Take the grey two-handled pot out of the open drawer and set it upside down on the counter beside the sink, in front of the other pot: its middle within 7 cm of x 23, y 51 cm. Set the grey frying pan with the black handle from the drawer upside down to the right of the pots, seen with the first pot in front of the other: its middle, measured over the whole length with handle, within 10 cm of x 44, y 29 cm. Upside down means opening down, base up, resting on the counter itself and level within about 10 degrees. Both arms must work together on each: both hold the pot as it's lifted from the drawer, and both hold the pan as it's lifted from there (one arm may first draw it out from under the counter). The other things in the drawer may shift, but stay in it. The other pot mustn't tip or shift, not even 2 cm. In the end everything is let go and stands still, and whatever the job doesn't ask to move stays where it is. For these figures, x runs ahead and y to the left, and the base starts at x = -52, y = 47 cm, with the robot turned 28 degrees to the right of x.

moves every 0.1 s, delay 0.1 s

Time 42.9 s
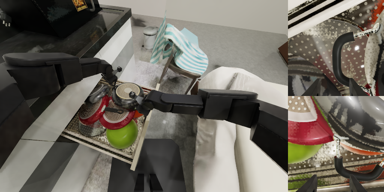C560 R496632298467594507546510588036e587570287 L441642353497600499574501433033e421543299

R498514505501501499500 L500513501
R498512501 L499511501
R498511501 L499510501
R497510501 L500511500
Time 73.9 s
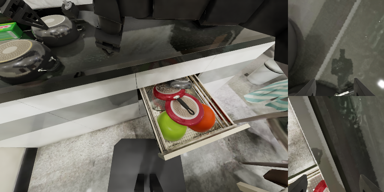C560 R469550328466588534507466594059e564500309 L399543356527588538573507432043e379497262

R500501498
R500501499
hold
L512499493500501499500
L524497487500503499500
R513505496 L543496474501507499500
R527509494501500500500 L551495469502507499500
R547514491503500499500 L557495463501509499500
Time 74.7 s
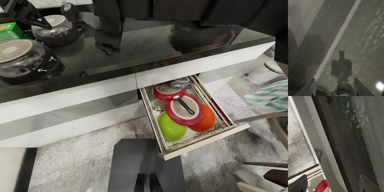C560 R471550327465588534506466594059e567500309 L408542352529588539573506432043e377497259

R558517492505500499500e555506491 L558495463501509499500
R560518486504498500505 L559496464502509499500
R559519484504498499505 L558496463502509499500
R559519484504499499505 L556496463501509499500
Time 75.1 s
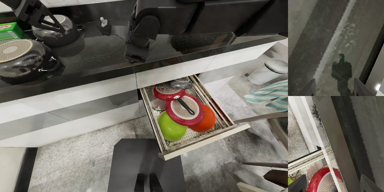C560 R495557323466585540505459591063e589502304 L431539339534586538568506427043e375497254

R558519483503499499500 L556496463501509499500
R559518484503499500500 L556498465502509499500
R559517485504499500500e558517464 L559501465502510499500
R560519486504500499500e556517459 L563506467501510499500
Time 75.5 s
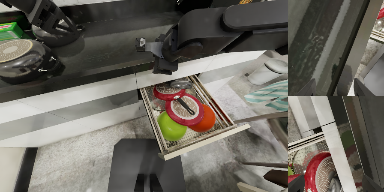C560 R515562319465583544503454589065e608506295 L446538329538584539564506424043e375497254

R558519487503500500500 L565509468501511500500e514502530
R557518490504500500506 L563516471501511500500e517505536
R560521492504501499506 L562524473500511499500
R559525492504501499505 L559533476499510500500
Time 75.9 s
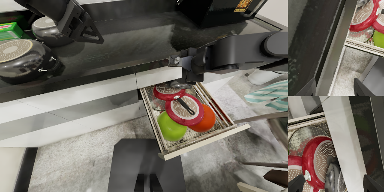C560 R537569315464579549501448585069e628510277 L469538322543581539558508419043e381496264

R559526496505502499500 L556537479499510500500
R558530498504502498500 L553544482497509501500
R559532502504502498500e522508454 L549546486498508501500
R559535510505503498500e516509462 L546549490498508500500
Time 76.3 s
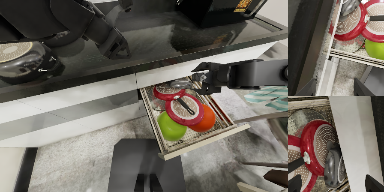C560 R557579313462575554498441581072e640512258 L489550319547580538552509415043e392500281

R558535515506504499500 L542551493498507500500
R553536522507503498500 L537554501498504500500
R552541524507503497500 L534555506498504501500e536539527
R549548525506502497500 L531557509498503501500e534541522
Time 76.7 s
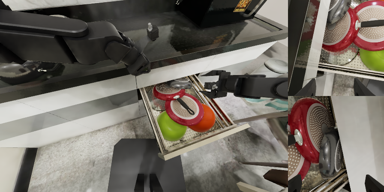C560 R574591319460568561499433574072e644515250 L506566319552578535545510411043e407510295

R546549527505502496500 L531557510497502500500
R540550530505501496500 L531557510498503501500
R536550532506500497500 L530557510499503501500
R536553531506501496500e485537522 L529558510499502501500
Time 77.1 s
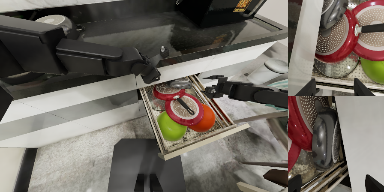C560 R588608330460562568499426567072e641523255 L519585324554577533541510409043e420523302

R535554531505502495500e482541522 L529558510499502501500
R524547529504502497500 L527552509499502501500
R516539529504502497500 L522547508499502501500
R508528523503502498500 L516538505e522526500
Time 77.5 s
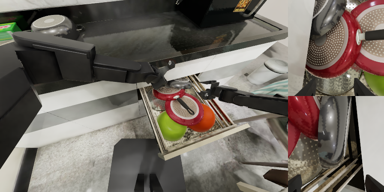C560 R596629342460558571497421562072e633538265 L531604330557576531538509408043e434534306

R506526515501502497500 L512533503
R506516510 L510523498
R506509508 L509514497500502500500
R506503504 L506509495
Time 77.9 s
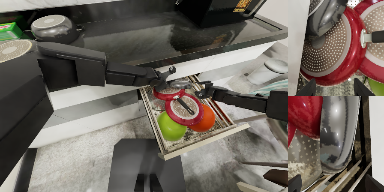C560 R596636346462558572495421562072e628544270 L534611332556577531537510408043e439539306

R505501502 L503509495
R504500501 L503507493
R503500502 L504507492
R503500501 L504507491
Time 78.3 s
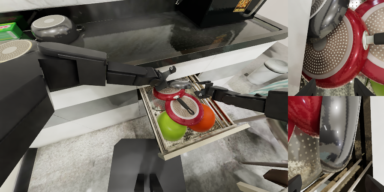C560 R596636346462558572495421561072e628545270 L534612333556577532538510408043e439539306

R502500501 L504507491
L504507492
L504507491
L504507492
L504507491
L504507491
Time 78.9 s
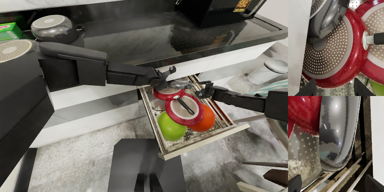C560 R597636346463558572496421561072e628545270 L534612333556577532538510408043e440540306

L504507491
L504507491
R498506510 L504507491
R495513519 L504505493
R492517524 L502502496
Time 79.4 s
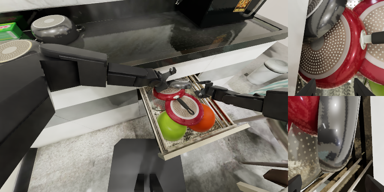C560 R596638349462558572496421561072e626547272 L535613332556577531537510408043e440540306

R493517521 L501501498
R498514518 L500502499
R503509512 L500502499
R503507510 L500502499
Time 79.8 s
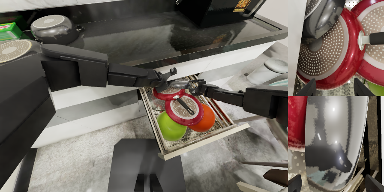C560 R592644356462558572496421561072e617553278 L535613331556577531537510408043e440541306

R501507508 L500502498
R499508508 L500502499
R498506506 L499501499
R500505506 L500501499
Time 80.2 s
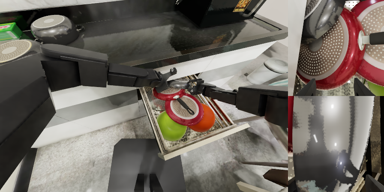C560 R591646360462558572496421561072e613556280 L535613331556577531537510408043e440541306

R501504505
R500504506
R499504505
R500503503
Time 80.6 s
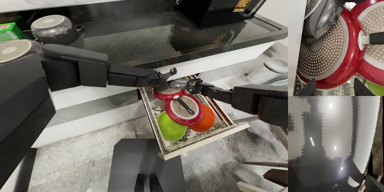C560 R590648362462558573496421561072e610557282 L535613331556577531537510408043e440541306

R501502500 L500502499
R502501499 L500501499
R502500499
hold
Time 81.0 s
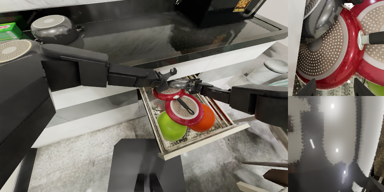C560 R590648362463558573496421561072e609558282 L535613331556577530537510407043e440541306

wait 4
R501500500500500500460
R501500501500500500460
R501501500499500500460
R502503497499499499460
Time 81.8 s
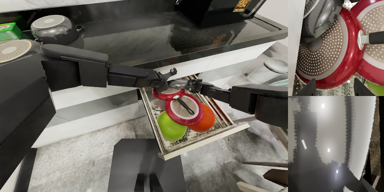C560 R590647363463556574498420560051e609558282 L535613331556577530537510407043e440541306

R502503497499499499460
R502503497499499499460
R502507492
R502509487
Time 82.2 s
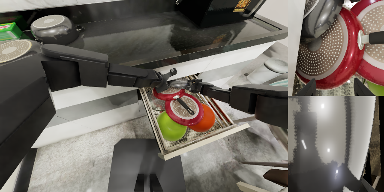C560 R590647363462556574498420560051e609558282 L535613331556577530537510407043e440541306

R502512482499498498490
R504514478498497498490
R506514474498495498490
R507516470498494497490
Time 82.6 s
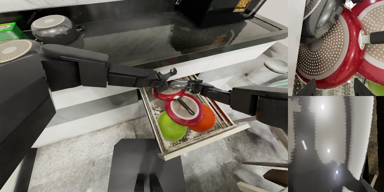C560 R591646362462553576498417556050e611558281 L535613331556577530537510407043e440541306

R507516469497493496490
R506516469496492496490
R506514471497492495490
R507512472497491495490
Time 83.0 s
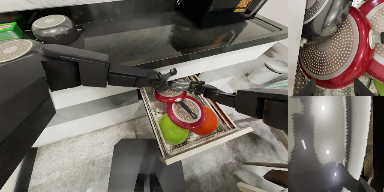C560 R593645358459551575493416553049e614557278 L535613331556577530537510407043e440541306

R509510472497489496490
R514509472498488496490
R519508473498488495490
R521507472498487495490
